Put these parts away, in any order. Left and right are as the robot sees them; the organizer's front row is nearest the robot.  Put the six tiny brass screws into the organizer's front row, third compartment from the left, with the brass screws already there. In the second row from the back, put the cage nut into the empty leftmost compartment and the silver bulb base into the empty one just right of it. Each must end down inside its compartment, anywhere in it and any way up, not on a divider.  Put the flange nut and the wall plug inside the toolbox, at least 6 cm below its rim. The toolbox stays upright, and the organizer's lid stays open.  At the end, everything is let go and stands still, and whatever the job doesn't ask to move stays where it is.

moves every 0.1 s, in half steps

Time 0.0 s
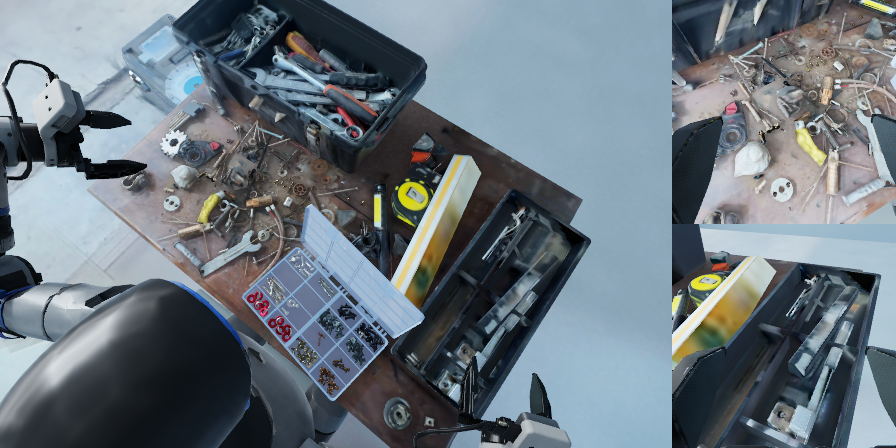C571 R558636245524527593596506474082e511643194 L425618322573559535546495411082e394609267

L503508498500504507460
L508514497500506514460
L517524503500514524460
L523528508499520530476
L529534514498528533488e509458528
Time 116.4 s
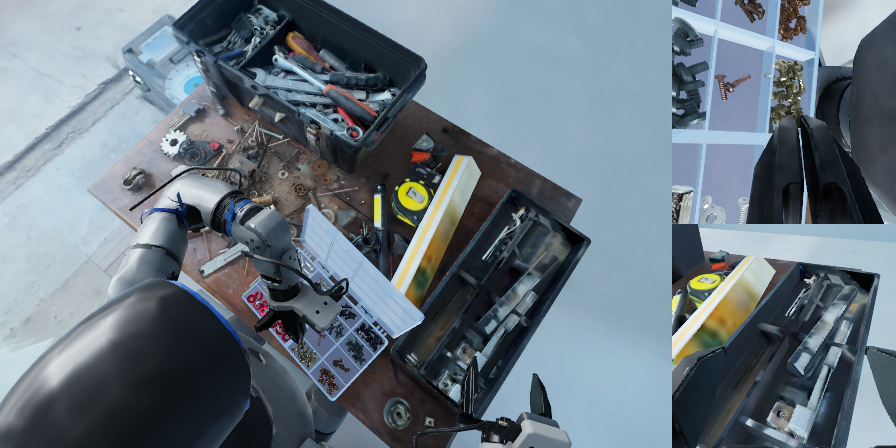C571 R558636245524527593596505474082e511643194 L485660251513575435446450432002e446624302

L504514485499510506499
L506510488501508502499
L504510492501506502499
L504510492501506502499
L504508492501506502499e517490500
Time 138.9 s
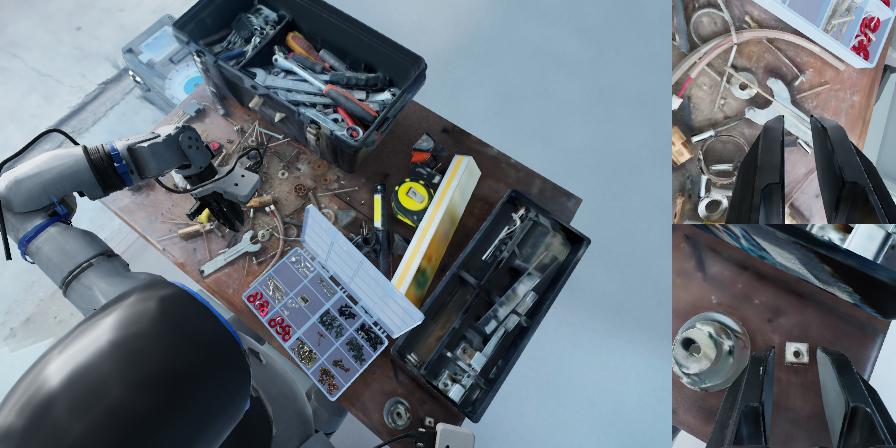C571 R538668221511578561598502480024e493628175 L458651299532584456468466412014e411598292

R500508503
R501506504
R501506504
R500504503
R500504503
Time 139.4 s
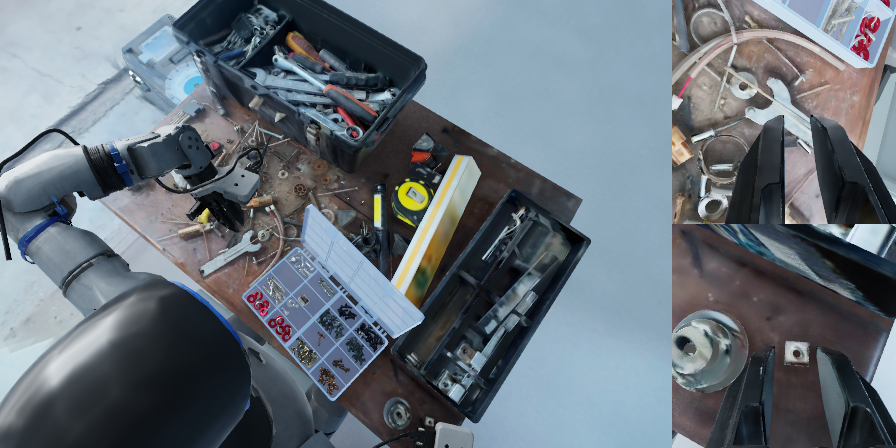C571 R538669221511578561598502480024e493628175 L458651299532584456468466412014e411598292

R498504504
R500506503
R500506503
R500506503
R499506506
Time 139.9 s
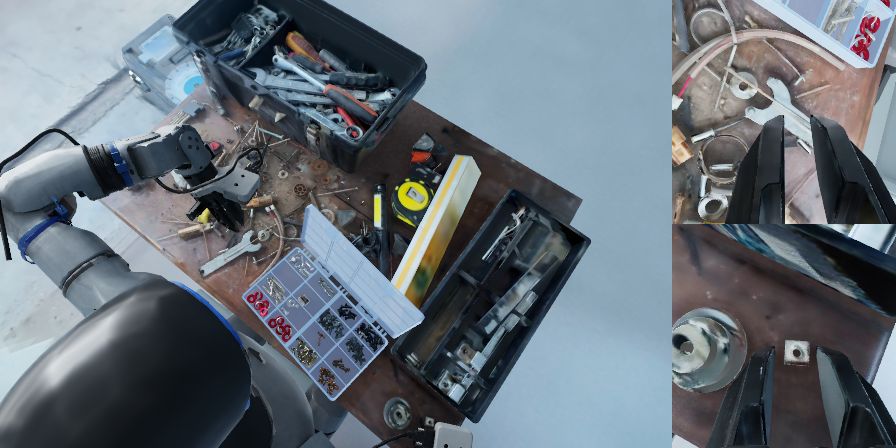C571 R538670221511578562598501480024e493628176 L458651299532584456468466412014e411598292

R498508504
R498510504
R500500500
R500500500500500500500
R499498498
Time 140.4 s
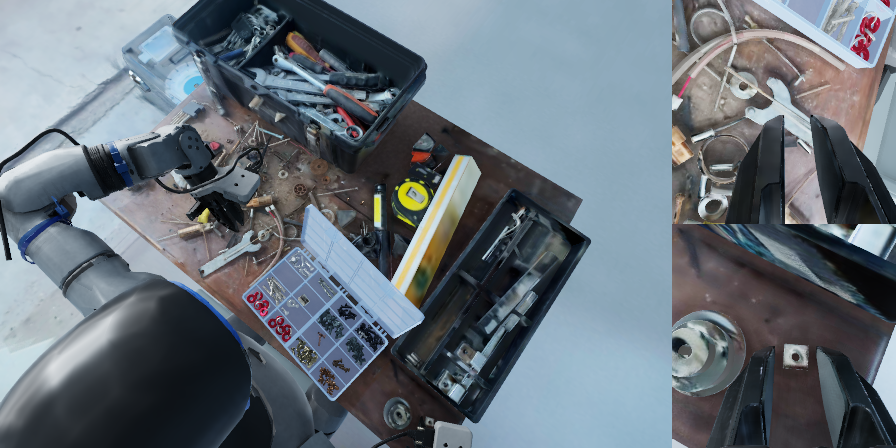C571 R539670221511578562598501481024e493629176 L458651299532584456468466412014e411598292

hold
hold
R501500502499500498476
R501500502499498498476
R501500502500498500487
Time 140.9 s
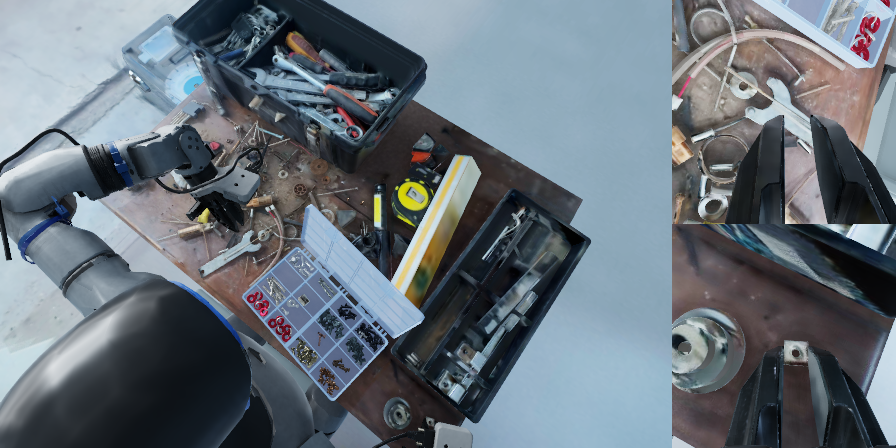C571 R539670221512578562598501481014e493628176 L458651299532584456468466412014e411598292

R500500503500498500487
R500500503500498500487
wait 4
R500494500
R500490500502498499490
R499480498504496499490
R501474494505496497490
R497456502507488500490
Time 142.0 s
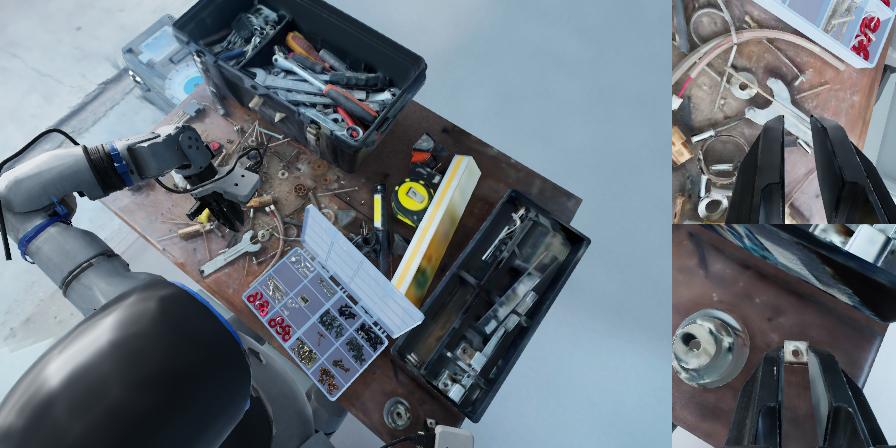C571 R538667221510577563599500484014e494627175 L458651299532584456468466412014e411598292

R496444508509484499490
R489424522508474501490
R483414531509468503490
R476408543508460504490
R473412548507460507490
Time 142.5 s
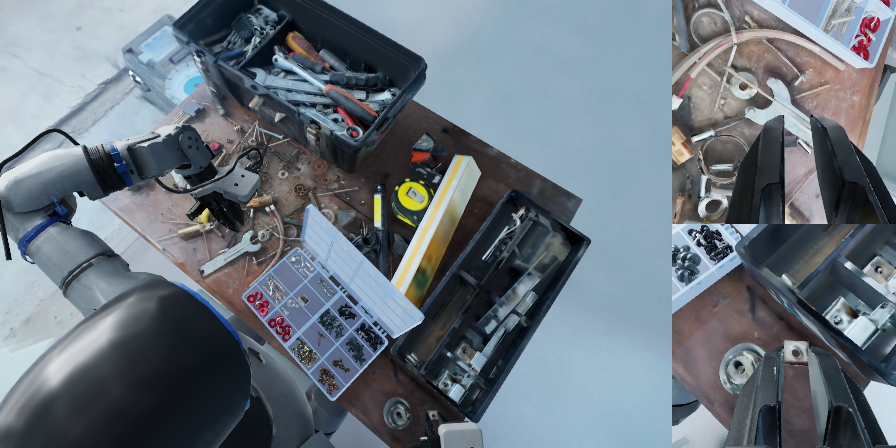C571 R535651227493574567600501509014e502622173 L458651299532584456468466412014e411598292

R466418553506458508490e577450498
R462426554504460509490e579444506
R453434555504460512490
R451438556502462513490
R446448552500462514490
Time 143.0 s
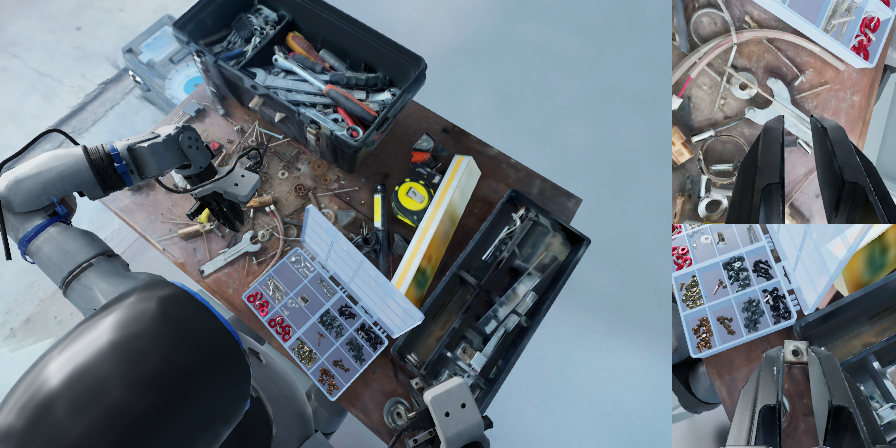C571 R526636239467573560590505542014e520612176 L458651299532584456468466412014e411598292

R441458548499466516490
R452476533498476514490e541462527
R448486531495478513490e535456529
R442488536496476512490
R439486542499476513490
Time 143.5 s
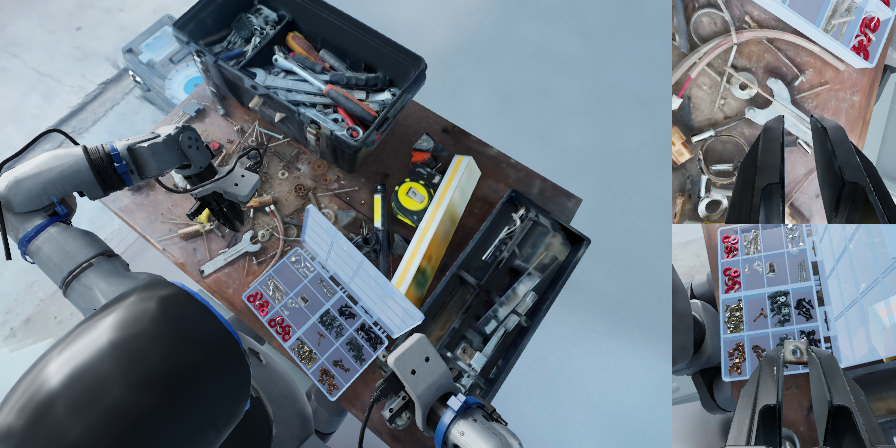C571 R514632248451573548577511562014e531602185 L458651299532584456468466412014e411598292

R434500539498480514490
R433508540498482511490
R429512545498482511490
R451506534500490510490
R458510541505500511490
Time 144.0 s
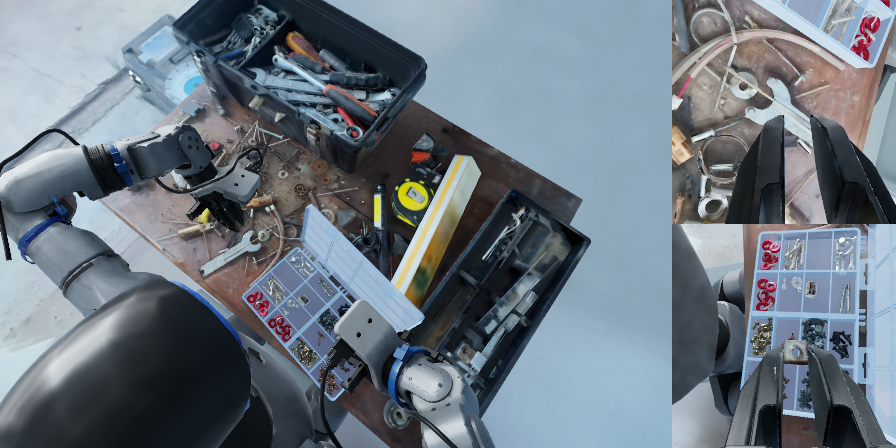C571 R501635253442574534565517574014e533581199 L458651299532584456468466412014e411598292

R455512554513502508490
R445524561512494496490
R458498559520494498490
R475494562530496487490
R497488551529498485490
